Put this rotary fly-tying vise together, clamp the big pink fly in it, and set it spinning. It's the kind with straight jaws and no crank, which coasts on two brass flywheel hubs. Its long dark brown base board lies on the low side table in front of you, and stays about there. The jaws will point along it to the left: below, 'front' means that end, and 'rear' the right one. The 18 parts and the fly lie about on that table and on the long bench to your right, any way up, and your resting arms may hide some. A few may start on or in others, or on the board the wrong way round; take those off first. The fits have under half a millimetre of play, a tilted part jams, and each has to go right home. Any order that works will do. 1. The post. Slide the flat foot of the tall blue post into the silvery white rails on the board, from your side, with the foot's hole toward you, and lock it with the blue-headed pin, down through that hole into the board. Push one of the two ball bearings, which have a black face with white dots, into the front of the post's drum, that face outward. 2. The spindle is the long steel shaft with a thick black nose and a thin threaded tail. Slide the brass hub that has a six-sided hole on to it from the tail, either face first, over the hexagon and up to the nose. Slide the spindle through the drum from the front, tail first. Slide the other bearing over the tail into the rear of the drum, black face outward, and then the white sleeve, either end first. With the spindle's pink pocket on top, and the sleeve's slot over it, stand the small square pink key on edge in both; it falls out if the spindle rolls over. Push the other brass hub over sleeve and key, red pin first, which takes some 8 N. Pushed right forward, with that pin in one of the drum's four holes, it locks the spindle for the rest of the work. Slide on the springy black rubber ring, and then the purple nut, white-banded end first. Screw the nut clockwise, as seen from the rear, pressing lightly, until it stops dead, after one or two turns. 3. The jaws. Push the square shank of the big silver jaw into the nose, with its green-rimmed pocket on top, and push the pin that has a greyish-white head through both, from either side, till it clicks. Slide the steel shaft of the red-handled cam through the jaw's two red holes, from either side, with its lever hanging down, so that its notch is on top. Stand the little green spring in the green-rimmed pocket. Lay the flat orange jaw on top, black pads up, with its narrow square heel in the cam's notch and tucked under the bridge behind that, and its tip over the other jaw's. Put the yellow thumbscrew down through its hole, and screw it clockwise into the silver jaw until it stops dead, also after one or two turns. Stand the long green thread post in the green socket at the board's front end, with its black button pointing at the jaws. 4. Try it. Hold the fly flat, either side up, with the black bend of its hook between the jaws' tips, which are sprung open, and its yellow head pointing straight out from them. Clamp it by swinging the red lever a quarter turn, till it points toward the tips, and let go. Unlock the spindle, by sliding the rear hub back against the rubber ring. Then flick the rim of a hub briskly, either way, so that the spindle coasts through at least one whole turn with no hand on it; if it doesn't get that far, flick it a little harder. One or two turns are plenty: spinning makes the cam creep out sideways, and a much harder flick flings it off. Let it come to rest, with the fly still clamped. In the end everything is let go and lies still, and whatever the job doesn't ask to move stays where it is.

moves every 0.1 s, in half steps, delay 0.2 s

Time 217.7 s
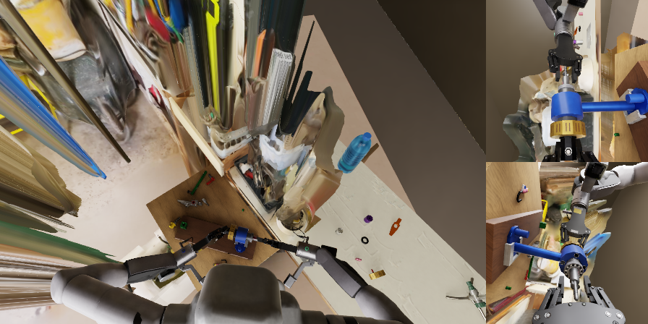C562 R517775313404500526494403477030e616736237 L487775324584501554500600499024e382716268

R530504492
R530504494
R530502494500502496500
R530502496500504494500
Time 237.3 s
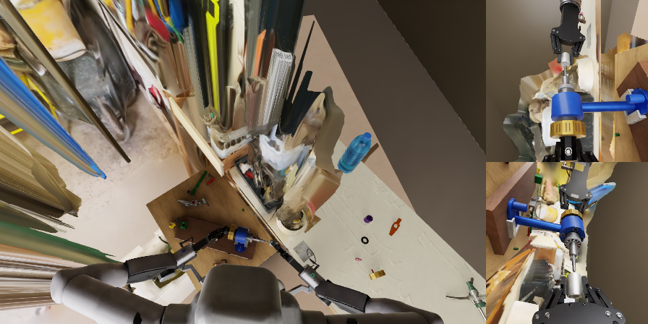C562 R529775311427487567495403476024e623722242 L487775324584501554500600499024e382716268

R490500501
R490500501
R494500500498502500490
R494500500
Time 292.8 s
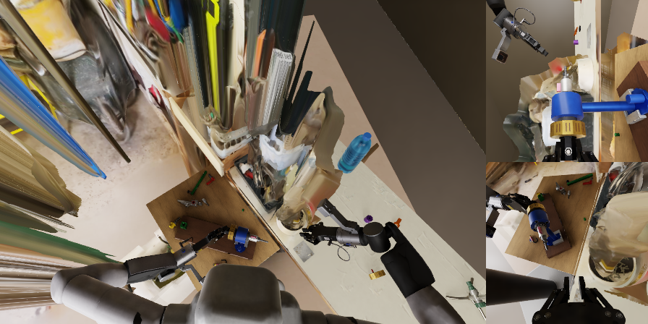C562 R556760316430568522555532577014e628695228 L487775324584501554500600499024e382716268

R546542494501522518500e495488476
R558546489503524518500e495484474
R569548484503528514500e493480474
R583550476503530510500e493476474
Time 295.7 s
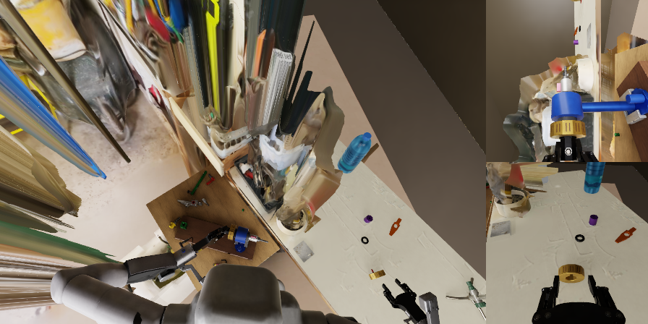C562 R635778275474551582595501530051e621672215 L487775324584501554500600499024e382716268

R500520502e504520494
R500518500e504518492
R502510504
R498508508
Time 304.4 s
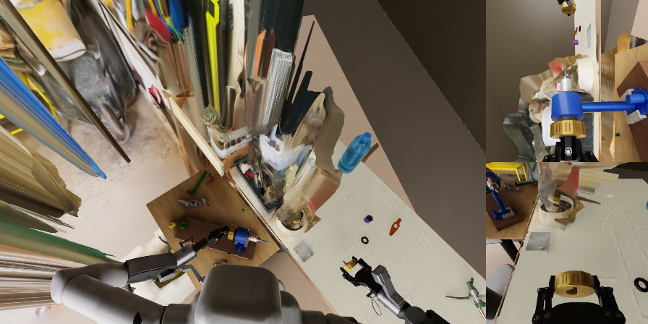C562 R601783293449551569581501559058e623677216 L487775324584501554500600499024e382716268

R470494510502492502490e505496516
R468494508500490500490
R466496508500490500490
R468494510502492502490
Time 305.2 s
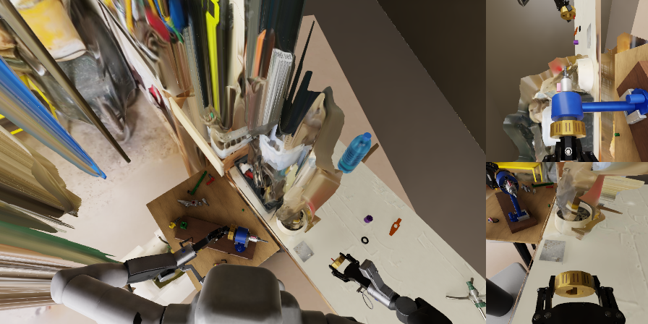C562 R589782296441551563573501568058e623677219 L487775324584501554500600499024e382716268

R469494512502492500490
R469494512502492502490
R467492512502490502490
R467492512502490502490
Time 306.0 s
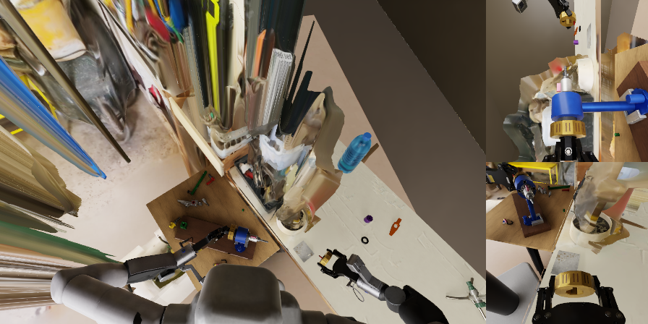C562 R578781298434551555565502576058e624679220 L487775324584501554500600499024e382716268

R468494510502492502490
R466492510502492500490
R467492512502490500490
R467490512502490502490
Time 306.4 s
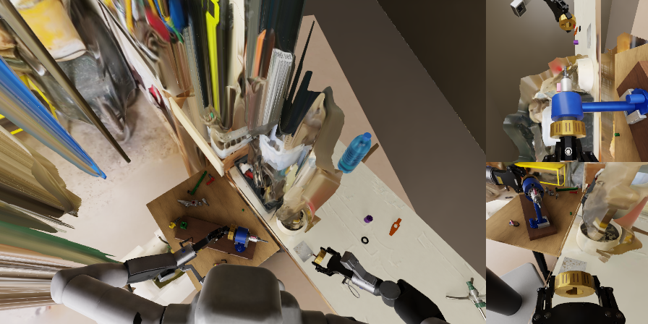C562 R572781299430551551560502580058e625681222 L487775324584501554500600499024e382716268

R467492512500490502490
R466492510500490502490
R467492512502492502490
R468492510502492502490
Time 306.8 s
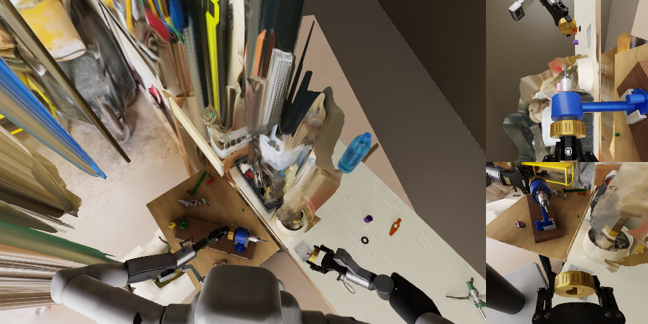C562 R566780301427551546555502584058e626683223 L487775324584501554500600499024e382716268

R466492510502490502490
R466492510502490502490
R464492510502490502490
R466492510502490502490
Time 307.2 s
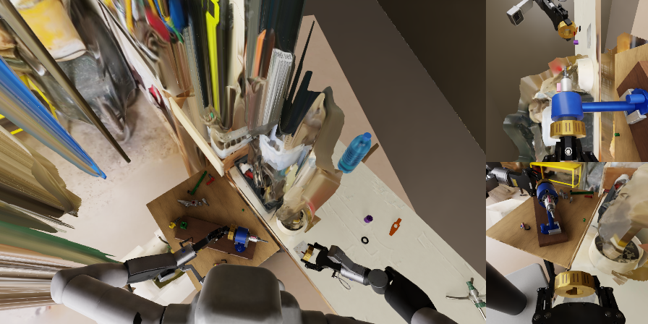C562 R561779302425551542550502587058e627685225 L487775324584501554500600499024e382716268

R466490510502490502490
R466492510502492502490
R464492510502492502490
R466492510500490502490
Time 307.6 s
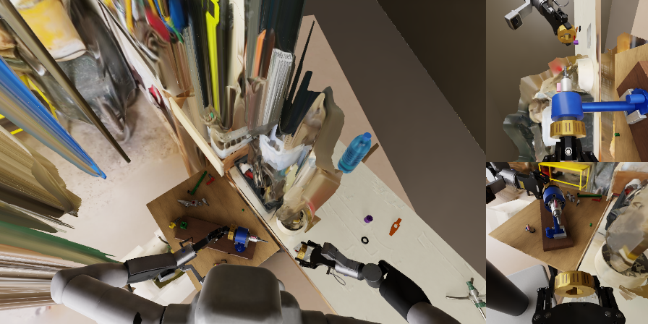C562 R555779303422551537544502590058e627688228 L487775324584501554500600499024e382716268

R466490510502490502490
R469490512502492502490
R466492510502492502490
R466490510502490502490
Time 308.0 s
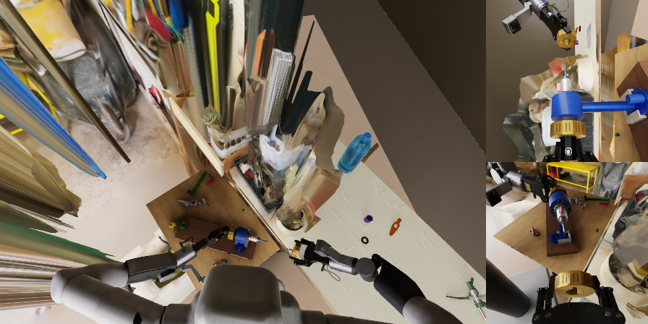C562 R549778305420550533539502592058e628690230 L487775324584501554500600499024e382716268

R466490510500490502490
R470492510502492502490
R472492509502494502490
R476494507500494500490
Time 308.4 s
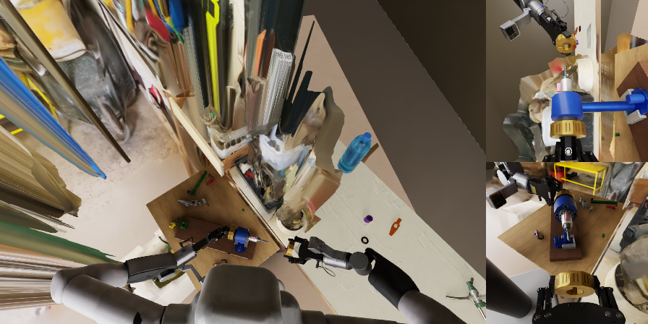C562 R543778306418550528534503594058e628693234 L487775324584501554500600499024e382716268

R476490507502494502490
R480492505502494502490
R482494505
R484494507
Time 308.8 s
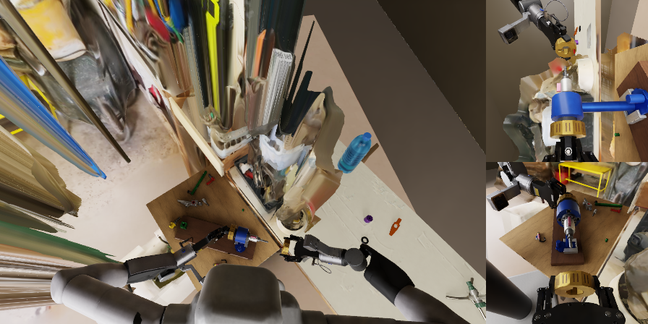C562 R539777307417550525530502595058e628696236 L487775324584501554500600499024e382716268

R484494507
R484494505
R484494505
R486494505502496502490
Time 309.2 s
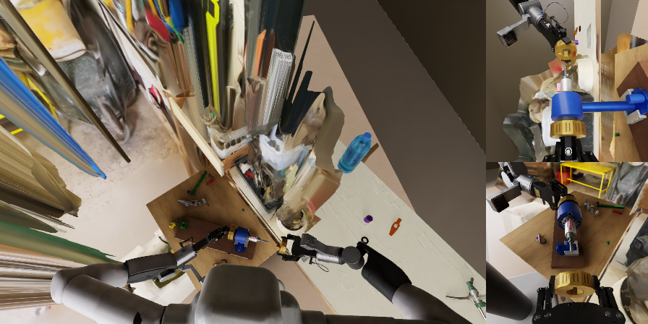C562 R537778308417551524529503596058e628697238 L487775324584501554500600499024e382716268

R486494505
R488494505
R488494505
R486494505
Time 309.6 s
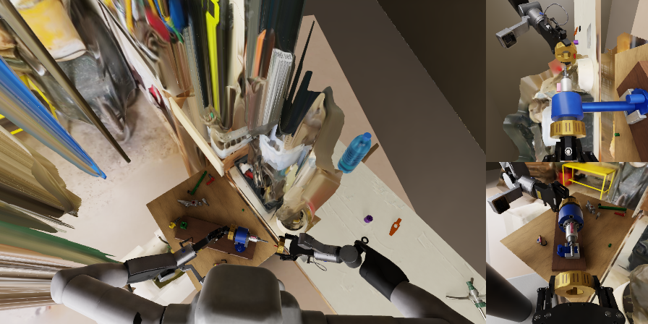C562 R535777308417550523528502596058e628698239 L487775324584501554500600499024e382716268

R486494505
R488494505
R488494503
R486494505
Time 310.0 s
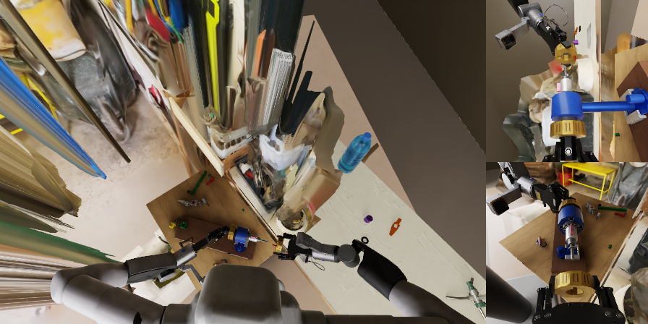C562 R534777309417550523528502596058e628699240 L487775324584501554500600499024e382716268

R486494503500496502490
R490494503
R496494504
R498494504
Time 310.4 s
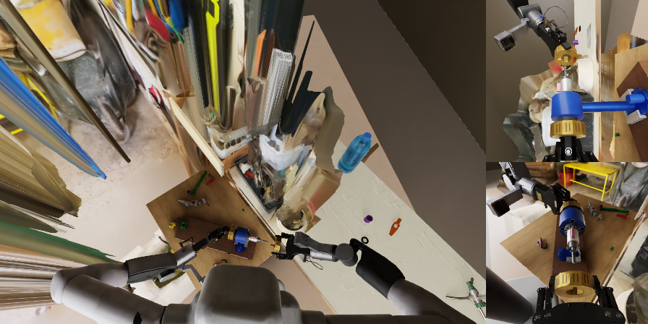C562 R532777309416550522527503596058e628700241 L487775324584501554500600499024e382716268

R496496504
R498496502
R498496502
R498496502
R498496502
R498496502
R498496502
R498496502
R498496502
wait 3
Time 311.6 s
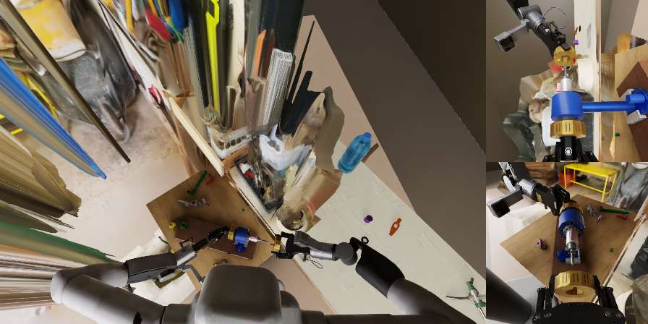C562 R532777309416550522526502596058e628700242 L487775324584501554500600499024e382716268

hold
R486500503
R476500505502500500490
R470498506504500502490
R476498503
R478500501
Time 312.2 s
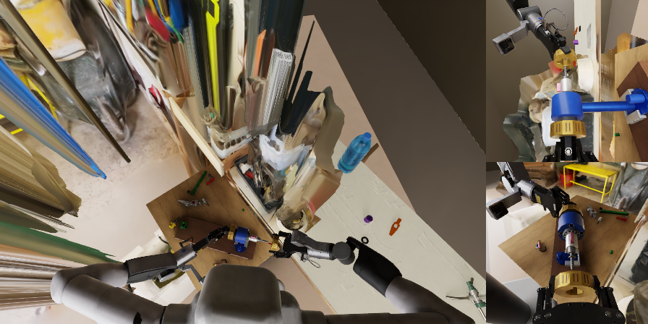C562 R529777311416549523527501596058e628701243 L487775324584501554500600499024e382716268

R480502501
R480500503
R482500503
R484500503
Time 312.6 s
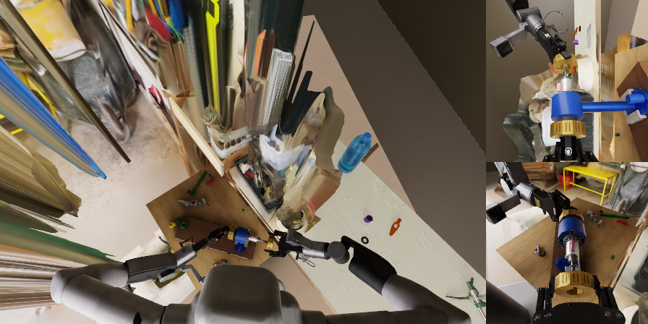C562 R525777311416549523527501596058e628703245 L487775324584501554500600499024e382716268

R486500503
R488498503
R490498503
R490498503
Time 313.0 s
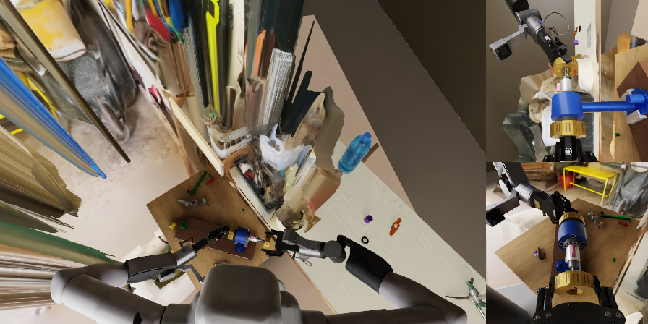C562 R522777312416549523527501596058e627704247 L487775324584501554500600499024e382716268

R490500503
R490500503
R490500503
R490498503
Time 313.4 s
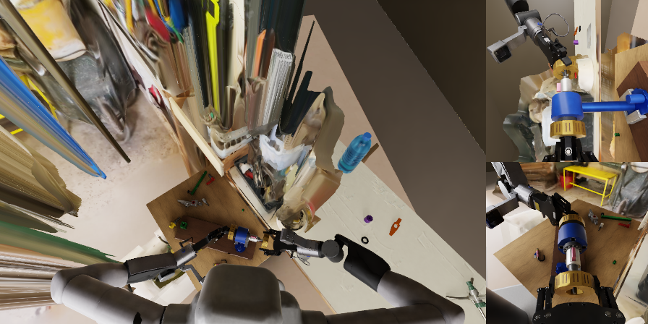C562 R520777312416549523527501596058e627705248 L487775324584501554500600499024e382716268

R490498503
R490498503
R490500503
R490500503
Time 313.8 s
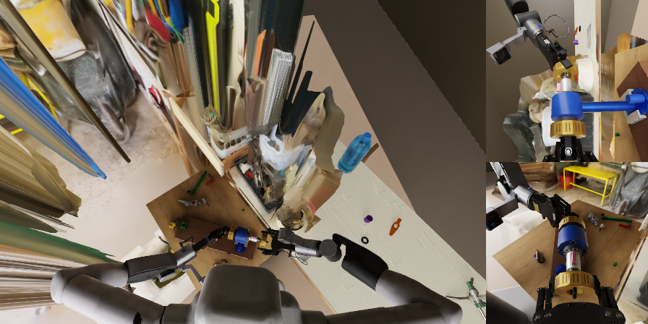C562 R518777313416549523527501596058e627706250 L487775324584501554500600499024e382716268

R490500503
R492498502
R496498500
hold
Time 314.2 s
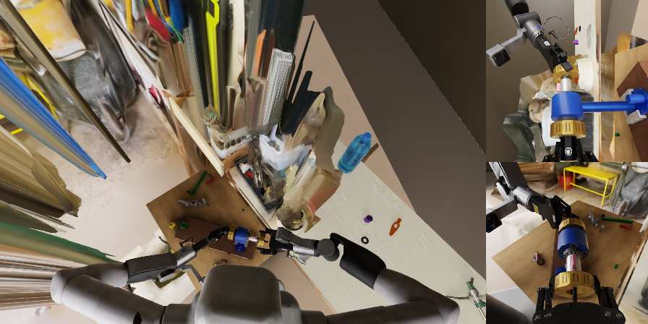C562 R517777313416549523527501596058e626707251 L487775324584501554500600499024e382716268

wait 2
R496500502
R494500502
R490500503
R490500503
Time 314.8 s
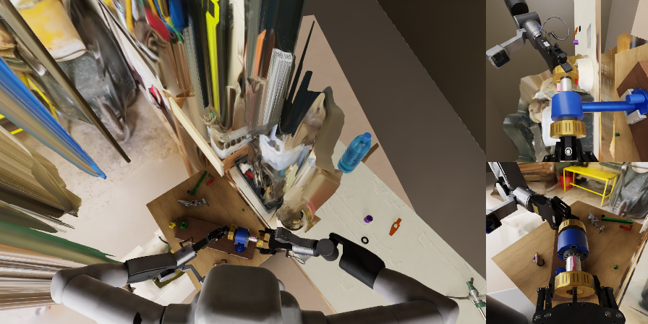C562 R516776313416549523527501596058e626707251 L487775324584501554500600499024e382716268

R492500502
R492498502
R492500504
R490500503
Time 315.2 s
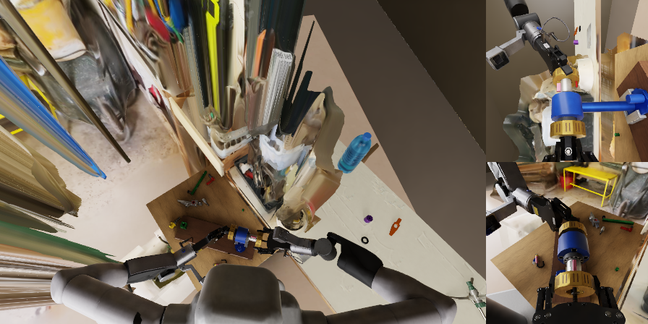C562 R514777314416549523527501596058e626708252 L487775324584501554500600499024e382716268

R494500502
hold
hold
hold
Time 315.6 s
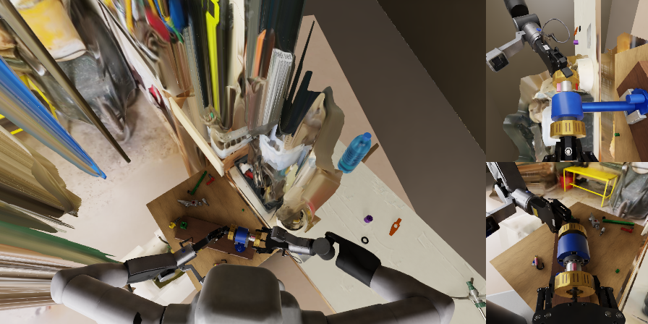C562 R513776314416549523527501596058e626709254 L487775324584501554500600499024e382716268

hold
R496500502
R492500502
R490500503
R490500503
R490500501
R494500500
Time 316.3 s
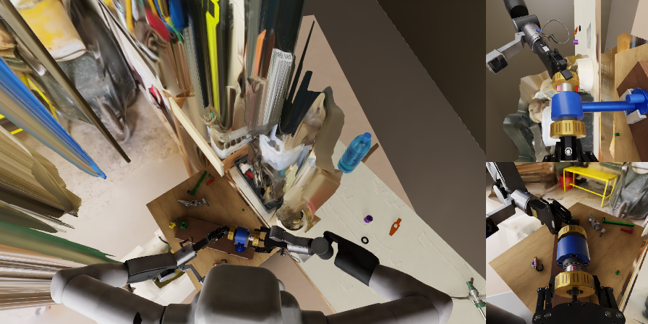C562 R511776315416549523527501596058e625710254 L487775324584501554500600499024e382716268

R492500500
R492500502
R490500503
R490500503
